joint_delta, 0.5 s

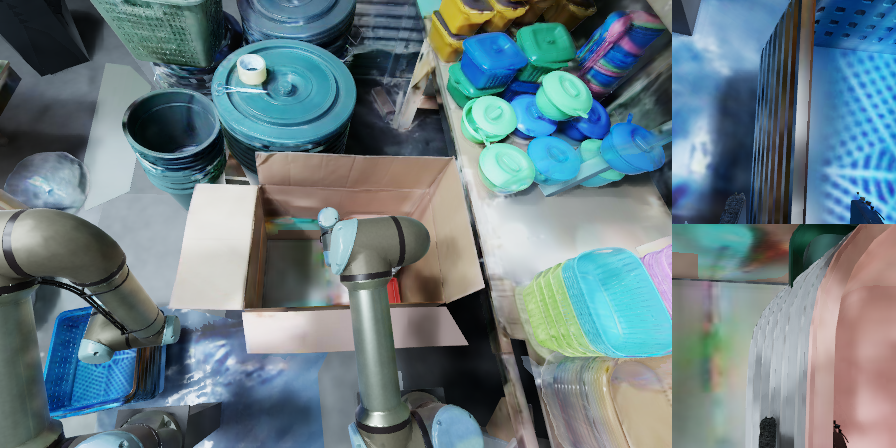R joints 96 -18 88 -165 -105 -174, 635 -199 302, 8 -25 -96, 0 -97 25, 25. L joints 94 -30 136 -180 -83 -6, 269 517 353, -28 10 -95, -16 98 15, 55. Camera 139 5 1574, 41 -14 -90, -5 -99 13

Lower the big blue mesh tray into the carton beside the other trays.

R496536471491500496475 L499509495496500499499
